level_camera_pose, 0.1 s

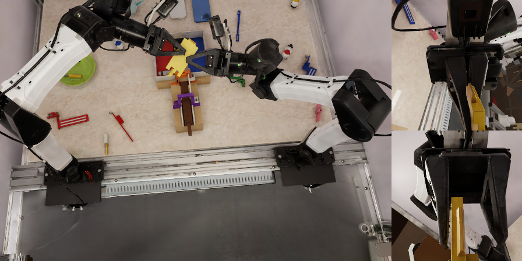R -15 599 364, -97 -23 -5, -22 79 57, 4. L -46 591 386, 91 38 -17, 23 -80 -56, 40. Camera 912, 0 96 28, 100 0 0
R496650341403477495478579557004 L488648346591538483523420444040

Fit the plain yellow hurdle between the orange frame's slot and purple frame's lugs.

R496650341403476495478579557000 L488645345592536484522420444040
